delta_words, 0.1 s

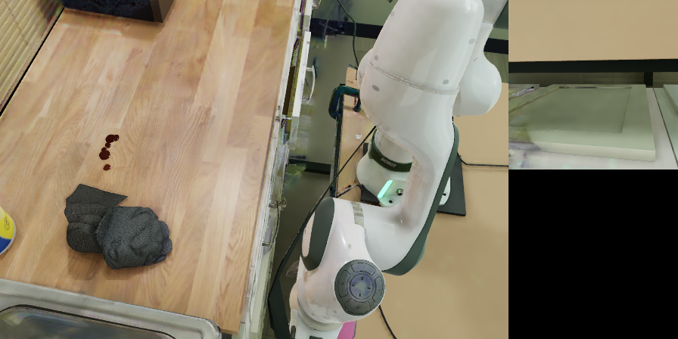R 68 895 268, -19 95 26, -18 23 -96, 88. Camera 852, 0 84 54, 100 0 0

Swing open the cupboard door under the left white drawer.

R left 10 down 50 near 2 tipaway 1 cw 1 tipleft 2
